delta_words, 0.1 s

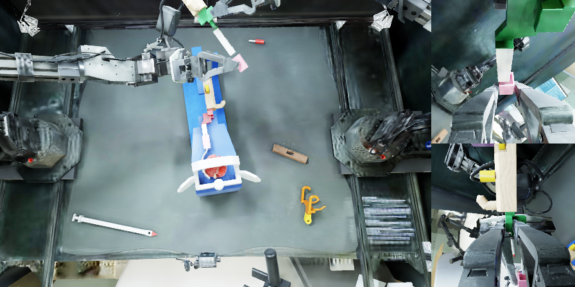R 4 416 350, -94 31 -16, 16 80 58, 8. L 40 484 284, 98 -22 0, -18 -80 -57, 17. Camera 812, 1 97 25, 100 -1 0

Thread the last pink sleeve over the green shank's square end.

R up 2 near 1 tipaway 0 close 8 L down 1 tipaway 0 close 17
